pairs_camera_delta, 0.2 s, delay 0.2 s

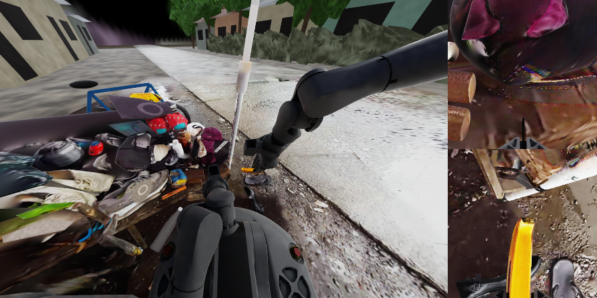R 146 95 596, -11 53 84, 4 -84 53, 15. L -54 155 632, -15 3 99, 98 -14 15, 1. Base. Camera 966, 0 -75 -66

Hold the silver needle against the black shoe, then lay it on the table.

R: position x=+0 y=+0 z=+0 grip=-5 | L: position x=-4 y=-10 z=-18 rotation rx=+0.0 ry=+4.4 rz=+3.4 grip=-1 | base forward=+0 left=+0 turn_left=+0.0
